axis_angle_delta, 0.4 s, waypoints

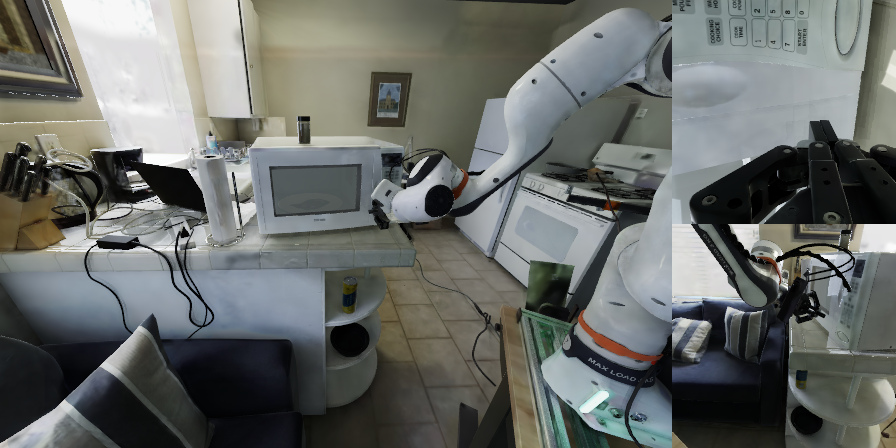R 600 -155 677, 67 -61 -42, -31 29 -91, 2. Camera 323 587 982, 45 -79 -41, -86 -50 2

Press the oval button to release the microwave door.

position: -2.5 -2.7 -1.7; rotation: 0.11 0.37 -0.92 2.0; gripper: 0.2
